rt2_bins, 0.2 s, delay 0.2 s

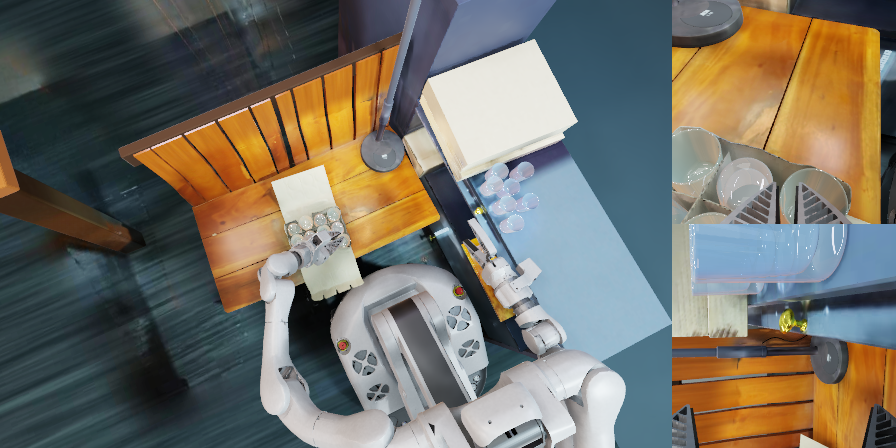R 340 -250 309, 93 2 -37, -37 -2 -93, 119. L 514 93 72, 11 -68 -73, -97 -24 8, 12. Camera 356 179 1468, 14 -7 -99, -41 -91 0

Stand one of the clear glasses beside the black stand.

0 128 128 128 128 128 128 2 128 128 128 129 128 128 255
